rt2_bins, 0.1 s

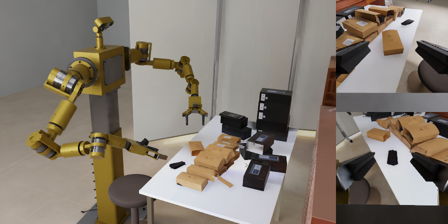R 485 -357 107, 50 71 -49, 81 -59 -3, 72. L 548 65 115, 25 -83 -50, -96 -28 -2, 89. Camera 1022 -1741 879, -32 88 -34, 94 34 0

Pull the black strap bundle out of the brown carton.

1 128 128 128 128 128 128 51 128 128 128 128 128 128 1
